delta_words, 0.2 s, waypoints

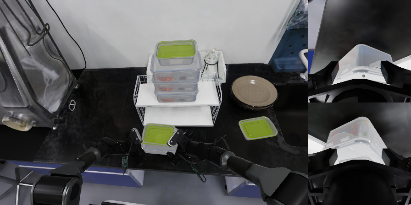R 6 734 301, -49 75 43, -63 4 -78, 86. L -149 755 307, 57 77 27, -44 1 90, 85. Camera 813, -10 79 61, 99 13 0

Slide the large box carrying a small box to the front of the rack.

R right 12 down 17 near 26 tipnear 4 ccw 5 tipleft 2 open 1 L right 41 up 9 near 16 cw 5 tipright 3 open 1
